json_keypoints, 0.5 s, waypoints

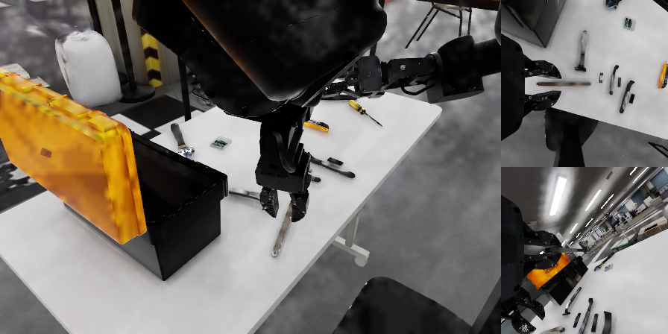R 363 -56 215, 77 63 -9, -45 43 -78, 14. L 251 194 63, 10 -28 -96, -94 -33 0, 31. Camera -36 663 544, 51 -65 -57, -79 -62 0
{"right": {"points": [270.3, -130.9, 225.7, 370.5, -62.9, 227.8, 355.5, -48.3, 201.4]}, "left": {"points": [239.3, 226.6, 177.7, 227.1, 185.3, 62.8, 275.1, 201.9, 63.0]}}

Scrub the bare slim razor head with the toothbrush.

{"right": {"points": [270.3, -130.9, 225.6, 367.4, -59.8, 222.4, 358.5, -51.2, 206.7]}, "left": {"points": [246.2, 214.4, 133.8, 236.7, 173.8, 19.0, 279.9, 189.2, 19.1]}}
